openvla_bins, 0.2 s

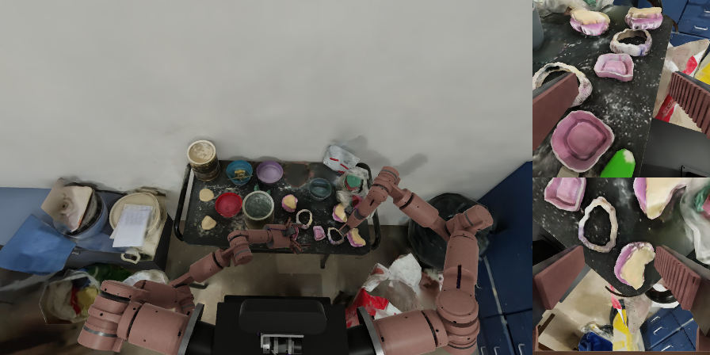R 325 195 1283, -4 44 90, 76 -57 31, 66. L 156 230 1304, 78 9 61, 28 83 -49, 80. Camera 1317, -2 -49 -87

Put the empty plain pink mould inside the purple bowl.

163 114 112 139 119 127 210 152 118 139 131 137 134 254
